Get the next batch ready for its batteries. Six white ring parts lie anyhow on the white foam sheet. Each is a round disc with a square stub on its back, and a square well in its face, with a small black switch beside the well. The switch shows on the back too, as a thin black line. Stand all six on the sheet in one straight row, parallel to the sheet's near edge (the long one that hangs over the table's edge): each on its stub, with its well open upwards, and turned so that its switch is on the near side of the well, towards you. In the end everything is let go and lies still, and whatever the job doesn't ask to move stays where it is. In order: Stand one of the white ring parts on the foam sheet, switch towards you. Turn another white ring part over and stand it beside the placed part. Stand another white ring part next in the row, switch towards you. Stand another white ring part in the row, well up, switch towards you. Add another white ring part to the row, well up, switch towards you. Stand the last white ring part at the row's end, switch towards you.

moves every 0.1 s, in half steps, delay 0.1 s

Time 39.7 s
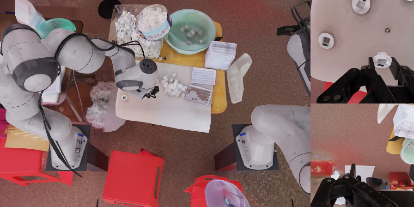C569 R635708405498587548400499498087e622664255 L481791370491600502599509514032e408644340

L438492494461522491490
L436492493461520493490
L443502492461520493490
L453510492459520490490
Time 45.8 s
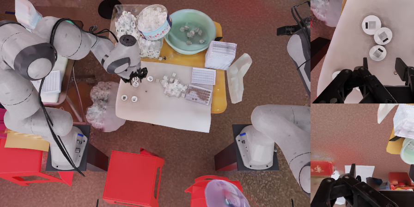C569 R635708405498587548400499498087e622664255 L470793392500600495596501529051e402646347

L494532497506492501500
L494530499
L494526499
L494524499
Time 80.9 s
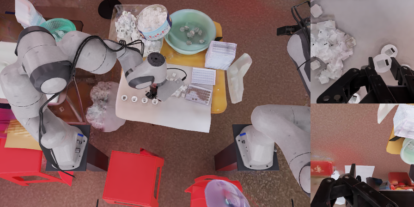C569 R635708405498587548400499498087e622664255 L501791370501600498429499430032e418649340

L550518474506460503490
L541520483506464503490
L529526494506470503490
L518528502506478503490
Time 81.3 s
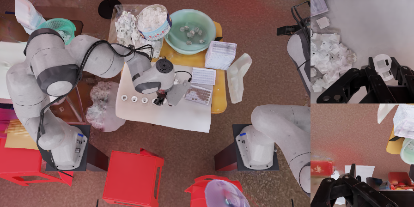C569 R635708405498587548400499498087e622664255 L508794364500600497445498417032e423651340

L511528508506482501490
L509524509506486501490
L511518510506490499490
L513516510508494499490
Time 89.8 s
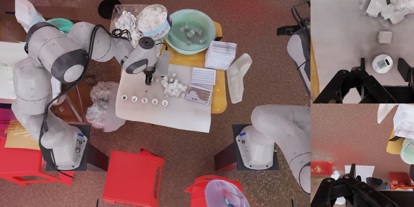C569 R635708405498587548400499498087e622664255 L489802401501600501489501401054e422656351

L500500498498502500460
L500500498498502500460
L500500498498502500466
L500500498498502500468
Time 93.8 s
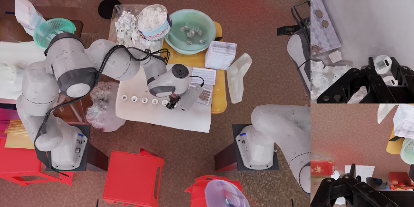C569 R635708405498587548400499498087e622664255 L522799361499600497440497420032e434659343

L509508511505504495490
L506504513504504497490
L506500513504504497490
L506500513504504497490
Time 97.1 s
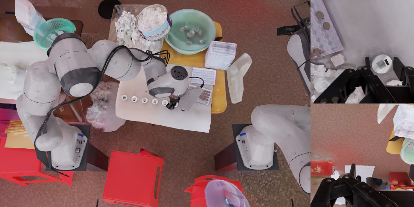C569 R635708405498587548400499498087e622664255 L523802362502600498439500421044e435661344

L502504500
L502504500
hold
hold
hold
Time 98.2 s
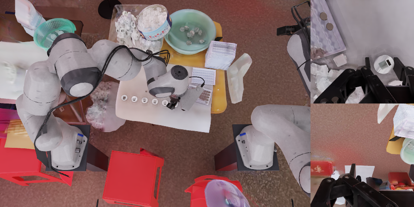C569 R635708405498587548400499498087e622664255 L524800363503600499439501421044e434659343

L460394497
L434384495497502506540
L412378494497502506540
L400382495497504506540
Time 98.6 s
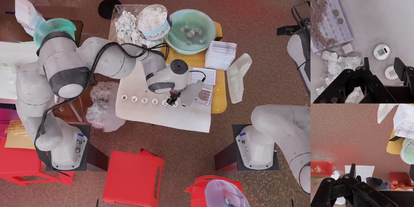C569 R635708405498587548400499498087e622664255 L521786365503600501440502420056e427653339

L398388494497504504531
L411412490496504503522
L427434486496504503512
L448460481496504503500
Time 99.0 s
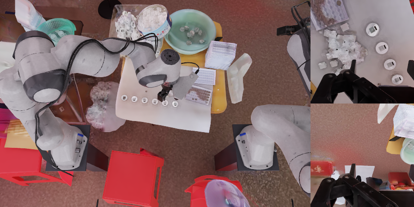C569 R635708405498587548400499498087e622664255 L512774367502600502440503420086e417646333

L464478479496504503500
L474490480494504503500
L478494481494504503500
L480494483494504503500
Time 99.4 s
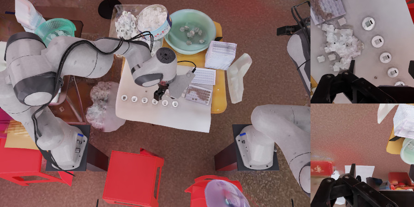C569 R635708405498587548400499498087e622664255 L509771367502600502440503420088e413644330

L482492485494504503500
L484490486494504503500
L484490486494504503500
L484490486494504503500
L484490486494504503500
L484490486494504503500
L487490488
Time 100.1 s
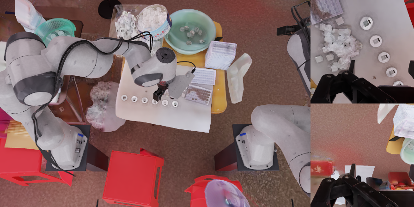C569 R635708405498587548400499498087e622664255 L508771366501600500440501420088e412643330

L491492493
L495496495
L495498495
L497500496
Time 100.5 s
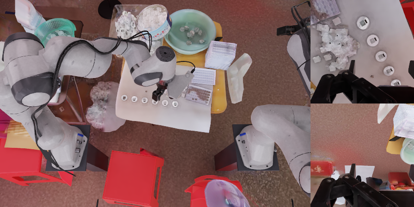C569 R635708405498587548400499498087e622664255 L507770365500600499439500421088e412643330

L496500497
hold
hold
hold
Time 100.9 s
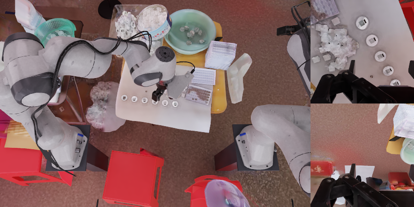C569 R635708405498587548400499498087e622664255 L507770365500600499439500421088e412643330

hold
hold
hold
hold
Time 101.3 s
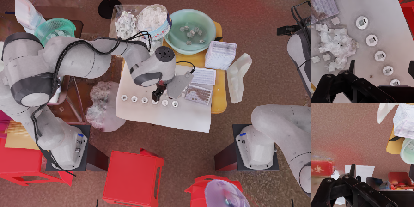C569 R635708405498587548400499498087e622664255 L507770365500600499439500421088e411643330

hold
hold
hold
hold
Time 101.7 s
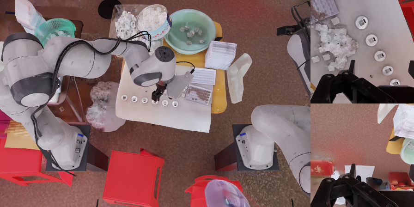C569 R635708405498587548400499498087e622664255 L507770365500600499439500421088e411643330

hold
hold
hold
hold
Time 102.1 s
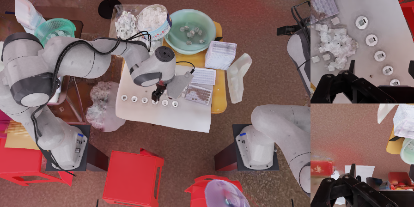C569 R635708405498587548400499498087e622664255 L507770365500600499439500421088e411643330

done
